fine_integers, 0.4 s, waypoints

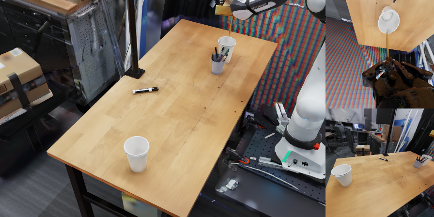R 508 -381 264, 17 -62 -76, 95 30 -3, 6. Camera -50 1011 989, 42 -60 -69, -82 -57 0
50761,-38071,26387,14844,20493,-5767,622

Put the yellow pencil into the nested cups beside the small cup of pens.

50375,-35568,17284,14340,20699,-5282,16
